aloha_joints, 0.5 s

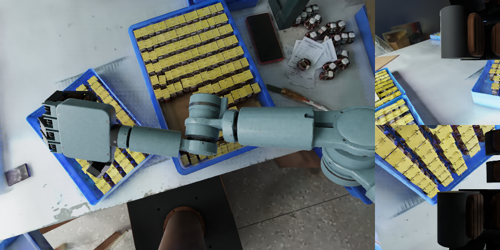R joints 149 -98 -14 49 -110 -30 -38, 413 109 128, 51 -6 -86, -65 -69 -33, 44, tips -72 -72 109, -80 -124 116, -58 -138 114, -14 -82 62, 5 -92 53. L joints -94 -51 -125 79 -104 -132 -17, 362 422 170, 93 0 -37, 0 -100 -1, 147, tips -81 47 121, -118 210 87, -92 222 82, -12 82 61, 8 91 53. Camera 251 -91 594, 20 -6 -98, -28 -96 0
[-1.644, -0.892, -2.190, 1.380, -1.819, -2.298, -0.300, 1.00, -0.081, 0.047, 0.121, -0.118, 0.210, 0.087, -0.092, 0.222, 0.082, -0.012, 0.082, 0.061, 0.008, 0.091, 0.053, 2.598, -1.718, -0.247, 0.855, -1.917, -0.526, -0.661, 0.30, -0.072, -0.072, 0.109, -0.080, -0.124, 0.116, -0.058, -0.138, 0.114, -0.014, -0.082, 0.062, 0.005, -0.092, 0.053]

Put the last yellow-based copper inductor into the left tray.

[-1.644, -0.892, -2.190, 1.380, -1.819, -2.298, -0.300, 1.00, -0.081, 0.047, 0.121, -0.118, 0.211, 0.087, -0.092, 0.222, 0.082, -0.012, 0.082, 0.061, 0.008, 0.092, 0.053, 2.561, -1.705, -0.228, 0.886, -1.864, -0.580, -0.741, 0.32, -0.072, -0.072, 0.109, -0.080, -0.124, 0.116, -0.058, -0.137, 0.114, -0.014, -0.081, 0.062, 0.005, -0.092, 0.053]
